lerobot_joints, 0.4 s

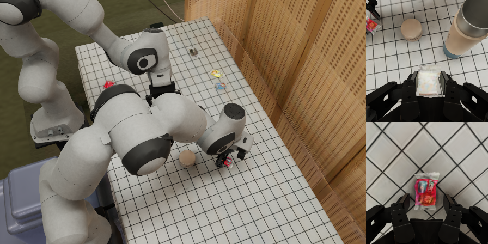R joints -1 29 12 -123 -12 151 19, 551 -141 21, -1 0 -100, -70 -71 1, 55. L joints -18 -5 0 -152 -45 144 76, 387 67 133, -4 -42 -91, -98 18 -3, 35. Camera 198 -645 1218, 18 51 -84, 94 -34 0
{"right_j1.pos": -1.3, "right_j2.pos": 29.0, "right_j3.pos": 11.7, "right_j4.pos": -123.4, "right_j5.pos": -11.6, "right_j6.pos": 151.0, "right_j7.pos": 18.7, "right_grip.pos": 64, "left_j1.pos": -17.6, "left_j2.pos": -4.7, "left_j3.pos": -0.5, "left_j4.pos": -152.2, "left_j5.pos": -45.1, "left_j6.pos": 144.3, "left_j7.pos": 75.7, "left_grip.pos": 42}

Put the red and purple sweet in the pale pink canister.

{"right_j1.pos": -1.0, "right_j2.pos": 29.8, "right_j3.pos": 11.4, "right_j4.pos": -123.1, "right_j5.pos": -11.8, "right_j6.pos": 151.6, "right_j7.pos": 19.0, "right_grip.pos": 7, "left_j1.pos": -15.5, "left_j2.pos": -15.3, "left_j3.pos": 8.3, "left_j4.pos": -156.8, "left_j5.pos": -68.2, "left_j6.pos": 121.2, "left_j7.pos": 91.6, "left_grip.pos": 0}
